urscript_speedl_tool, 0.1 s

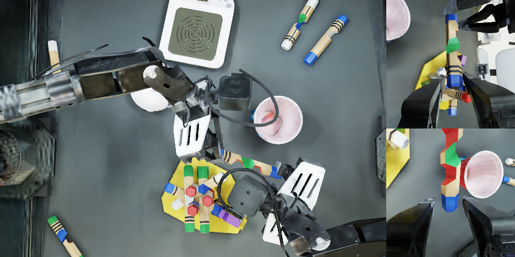R 117 692 -40, -16 89 43, 38 -34 86, 35. L 11 660 1, 51 67 -54, -5 -61 -79, 22. Camera 863, -5 100 7, 100 6 0

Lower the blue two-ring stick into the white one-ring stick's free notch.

speedl(in_tool([0.002, 0.012, -0.060, 0.06, 0.12, -0.05]), a=5) # right
rq_move(109) # right
speedl(in_tool([0.002, -0.006, 0.004, 0.00, 0.00, 0.00]), a=5) # left
rq_move(255) # left
